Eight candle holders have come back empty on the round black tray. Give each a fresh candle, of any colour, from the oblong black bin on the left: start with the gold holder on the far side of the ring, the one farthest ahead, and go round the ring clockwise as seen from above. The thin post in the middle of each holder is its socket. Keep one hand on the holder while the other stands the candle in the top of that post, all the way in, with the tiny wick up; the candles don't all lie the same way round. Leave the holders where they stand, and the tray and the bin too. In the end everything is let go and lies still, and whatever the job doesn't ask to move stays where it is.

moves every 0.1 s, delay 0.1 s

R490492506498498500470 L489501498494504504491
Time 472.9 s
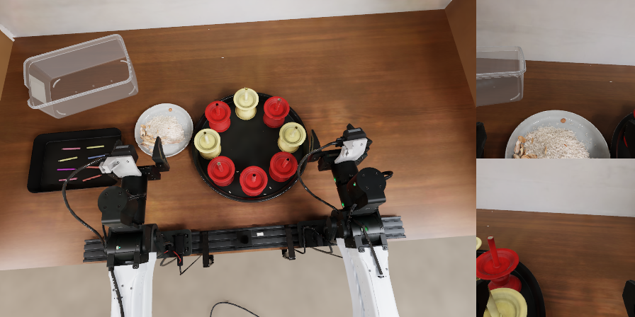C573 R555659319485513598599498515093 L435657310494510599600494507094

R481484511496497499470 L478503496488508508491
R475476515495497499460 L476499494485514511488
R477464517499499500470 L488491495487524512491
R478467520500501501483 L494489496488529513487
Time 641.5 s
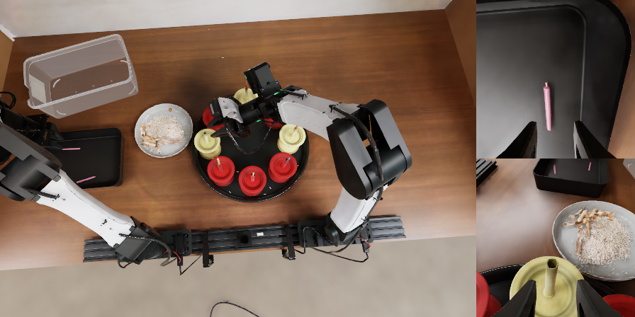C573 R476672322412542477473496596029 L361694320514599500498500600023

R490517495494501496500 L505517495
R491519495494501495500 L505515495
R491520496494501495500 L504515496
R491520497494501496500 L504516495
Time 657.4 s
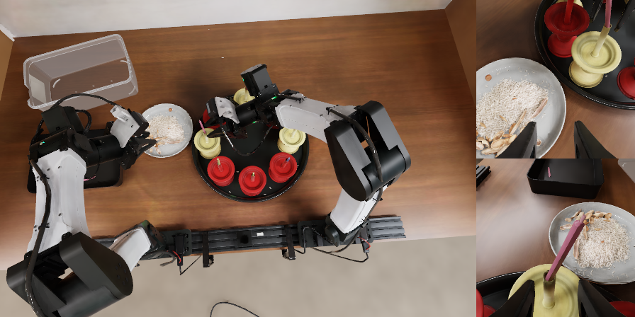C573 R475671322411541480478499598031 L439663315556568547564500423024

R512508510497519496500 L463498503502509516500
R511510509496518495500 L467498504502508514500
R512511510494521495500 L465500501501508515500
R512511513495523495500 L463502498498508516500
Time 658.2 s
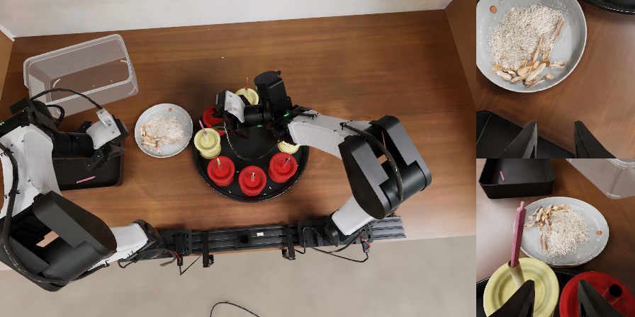C573 R479670329409541509509498600031 L419668309538588528551505414024

R510511510496521496500 L467503493497506514500
R510511512496523496500 L465504489496506515500
R510510511497521497500 L469503491497505513500
R512510513497522497500 L468508491496505514500
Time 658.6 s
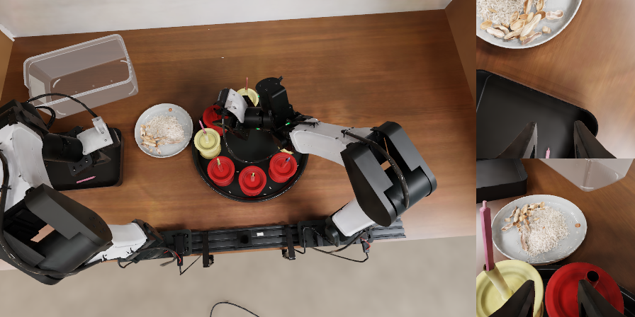C573 R480671332412541524526500596031 L409671304525595517545504411024

R514510515497523497500 L465513492495505515500
R513509514497521497500 L468513494496504513500
R512508510498515497500 L470519494495504512500
R510508506499510497500 L471525495495504512500
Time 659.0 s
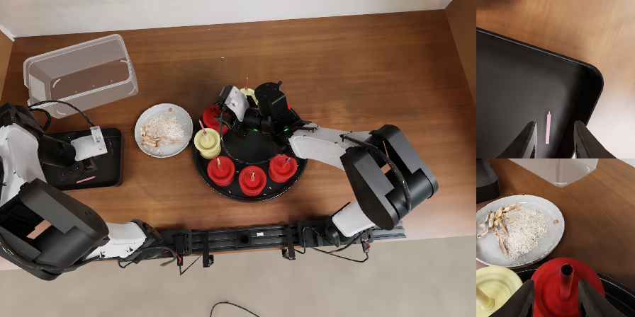C573 R482671336418543538542501591031 L399675300511599508539503408024

R508507502499507497500 L473529494494504511500
R507507500499506497500 L483522494495502506500
R506506499499505498500 L486518495496502505500
R506507499499504498500 L487516497498501505500
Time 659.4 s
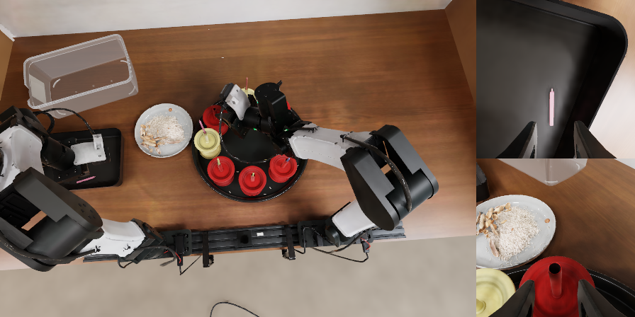C573 R483672337420543541546501589031 L391682298498600500534500406024

R504506499500503498500 L487517497498501504500
R502503500 L490515497499501503500
L492513499499500502500
L494511499500500501500
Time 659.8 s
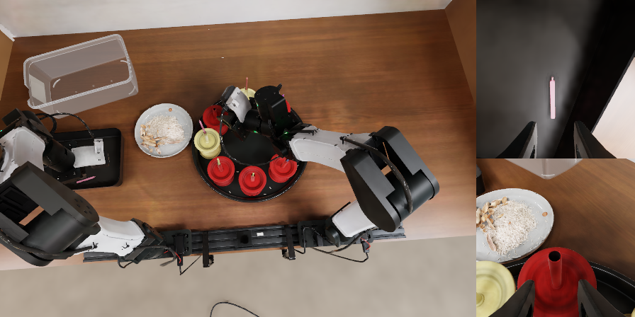C573 R484673336422545543548501588031 L387686297492600496532499405024

L495511500500500501500
L495511500
L495511500501500501500
L496510501
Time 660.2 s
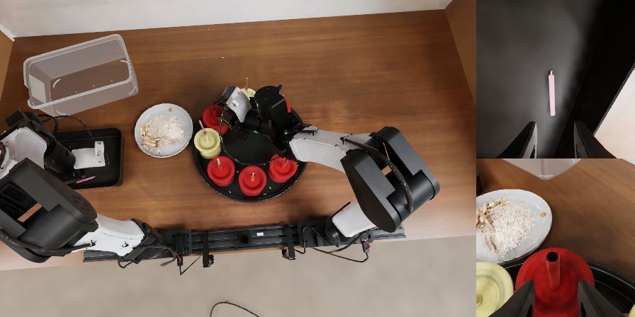C573 R484673337422545543549500587031 L384688296488599493531497405024

L499508501
L501506502
L501505502502499498500
L501505502503499498500
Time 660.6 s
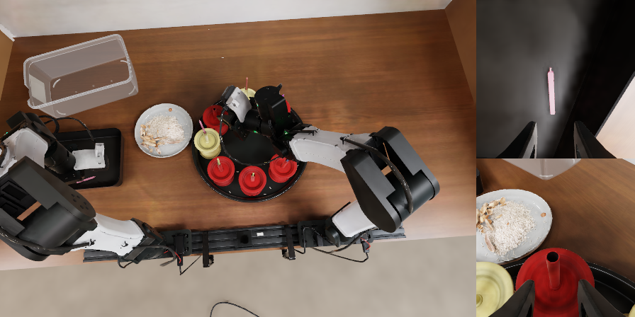C573 R484673337422545543549500587031 L383689296486599492530497405024

L502505503503499498500
L502504503503499498500
L503503502503499497500
L502502502502499498500
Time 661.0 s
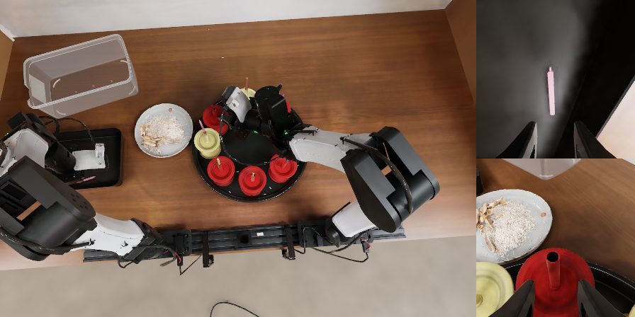C573 R484673337422545543549500587031 L383690296486599492530497405024

L503502503502499498500
L502501503
L502501502
hold
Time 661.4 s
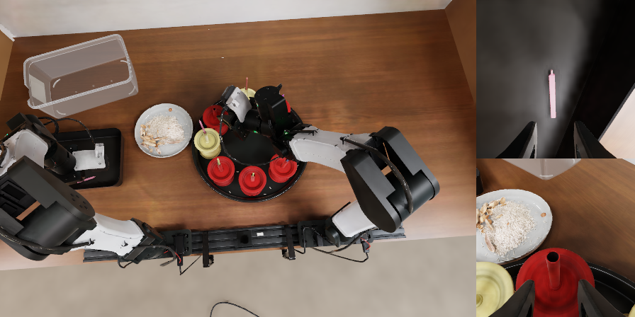C573 R484673337422545543549500587031 L383691296487599494531498405024

hold
hold
hold
R496504503 L500509500
R492507505 L500516500
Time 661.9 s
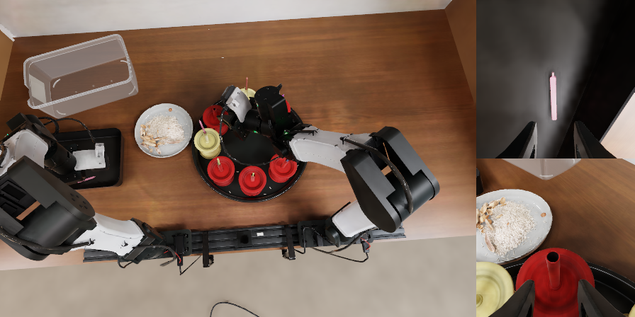C573 R484673337422544543549500587031 L383691297488599494531498405024

R490511506 L502519498
R490514507497501499500 L502516498
R491511509 L501512499
R490505511 L501510500
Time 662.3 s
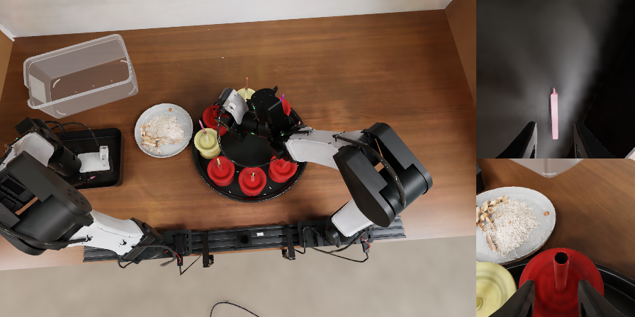C573 R482676336422545542548500588031 L383697296488599494531498405024

R490502511 L501509500
R490503510 L501509500
R491503511 L501509499
R491503511 L501508499500499500500
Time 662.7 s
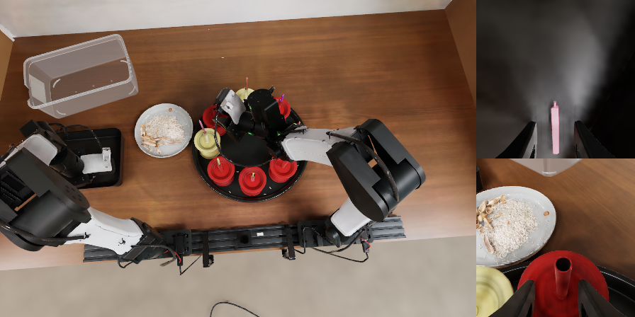C573 R480677337422545543548501588031 L383700297488599494531498405024

R492502510 L501505500
R493501508 L501502500
R494500508
R495500508
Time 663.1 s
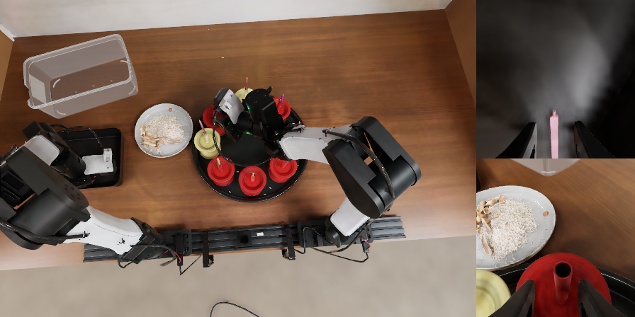C573 R479678338422545543548501588031 L384701296488599494531498405024

R495500508
R495500508
R497500506
R498500503
hold
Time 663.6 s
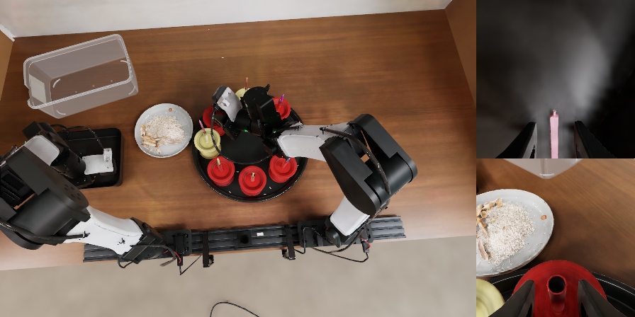C573 R478678339422545543549501587031 L384701296488599494532499405024

hold
hold
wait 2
R500501500500500499476 L500501499499500500476
R500501500500500499476 L501501499499500500476
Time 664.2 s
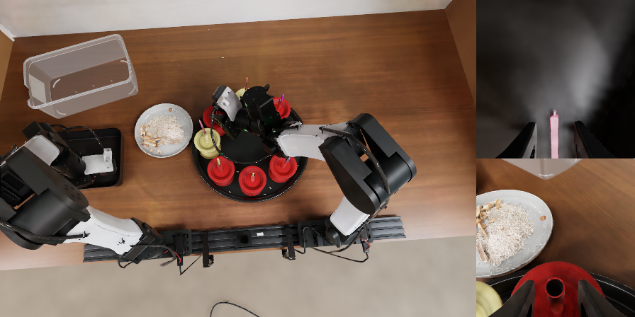C573 R478678340422545543549501587025 L383701296487599494532499405015

R500501500500499499489 L501501499500500499493
R501502499
R500501499
R500501498
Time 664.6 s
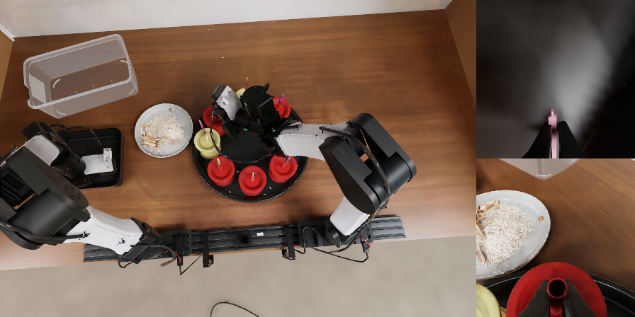C573 R478677340422545544550501587010 L383701296487599494532499405003

R501500499500499500505
R502498500
R503499503
R504499505
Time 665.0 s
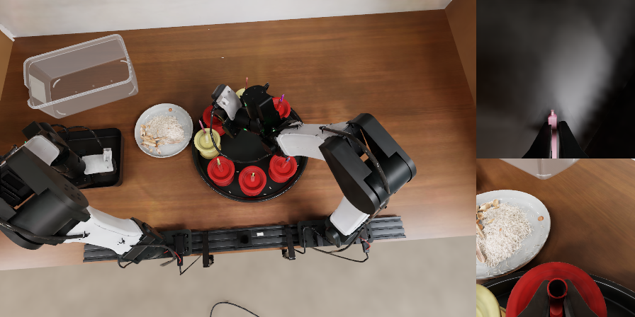C573 R478677340422545544549501587010 L383701296487599494532499405003

R504498506
R505500507
R505502508
R505502506
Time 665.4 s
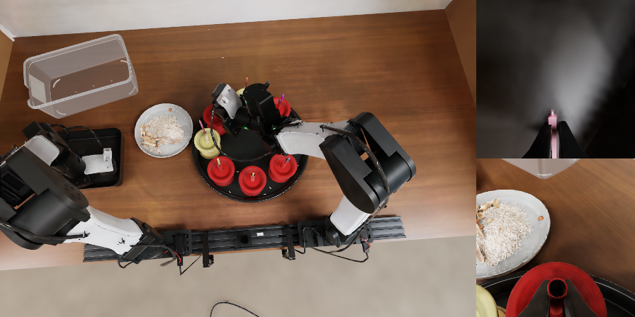C573 R478677341422545543549501587010 L383701296487599494532499405003

R504502504
R504502503
R504502504
R504502504
R504502504
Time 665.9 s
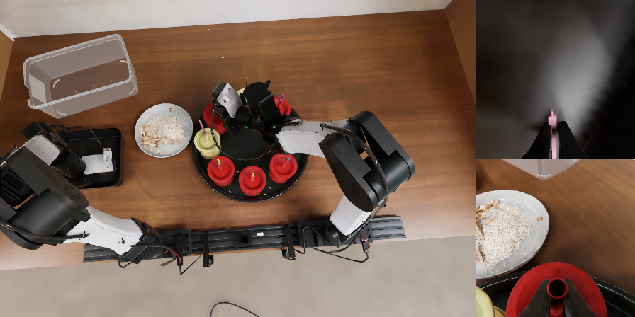C573 R478677342422545542548501588010 L383701296487599494532499405003

R504502503
R503502502
R502502501
R502502501
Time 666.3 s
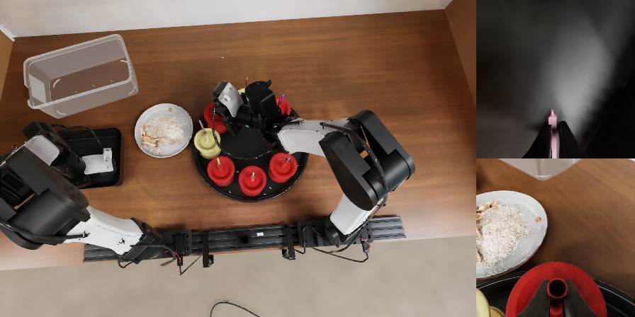C573 R479677342421545542548501588010 L383701296487599494532499405003

R502502501
R501502500
R501502500
R501502500
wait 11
L504479501501500495497
L506458502502499490497
L508442512507498487497
L501431527514496489497
L509431530516496488497
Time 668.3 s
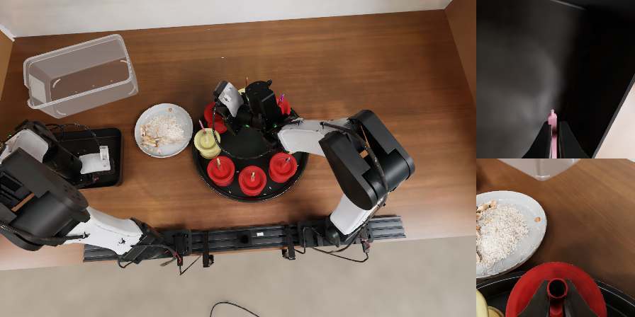C573 R479677342421545543548501588010 L390693294506599489533488406003

L515433530516495486497
L520436530516495484497
L523438531516494483497
L527451533515494484497
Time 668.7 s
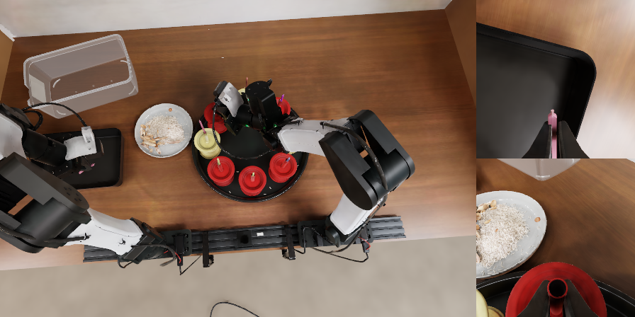C573 R479677342421545543548501588010 L397675300527596498535488407003

L530463534514495484497
L528473529511496487497
L531477529510496487497
L534478529509496486497
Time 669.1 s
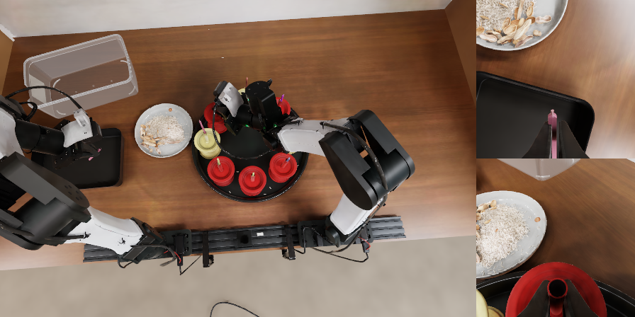C573 R479677342421545543548501588010 L406667307544589509537491408003

L534480527509496486497
L536481526508495485497
L539481525508495484497
L538483522507495485497
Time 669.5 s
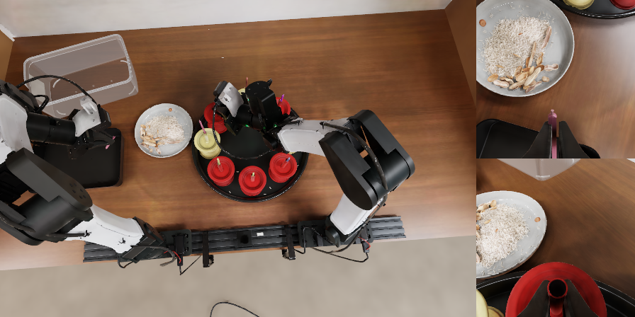C573 R479677342421545543548501588010 L417664314557581515539490408003

L539483522508495484497
L541482522508495484497
L539480521508495484497
L540477521508495484497
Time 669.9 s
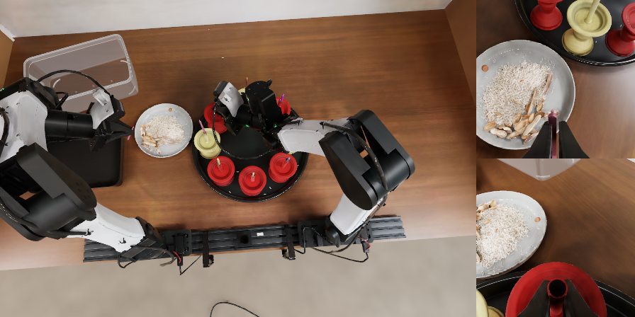C573 R479677342421545543548501588010 L429663320569570520540487409003

L541475522508495483497
L540475519508496484497
L540474519507495483497
L541473519507495482497
